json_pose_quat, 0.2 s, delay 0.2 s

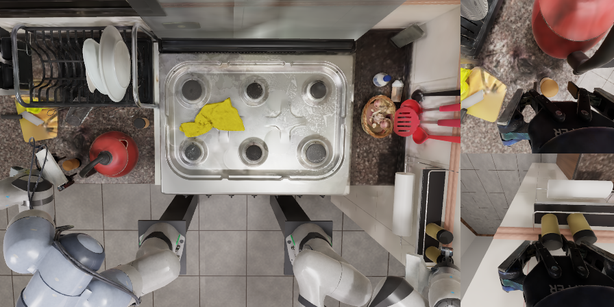R 67 -634 381, -3 -50 -87, 100 1 -3, 43. L 303 652 60, 14 -23 -96, -86 -51 -1, 72. Camera 507 18 1372, -11 0 -99, 0 -100 0
{"right": {"position": [0.067, -0.634, 0.381], "rotation": [0.170, 0.677, 0.690, -0.192], "gripper": 0.043}, "left": {"position": [0.303, 0.652, 0.060], "rotation": [0.063, 0.860, -0.491, 0.120], "gripper": 0.072}}

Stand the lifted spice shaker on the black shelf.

{"right": {"position": [0.070, -0.631, 0.370], "rotation": [0.190, 0.679, 0.684, -0.187], "gripper": 0.003}, "left": {"position": [0.306, 0.657, 0.039], "rotation": [0.066, 0.859, -0.495, 0.112]}}
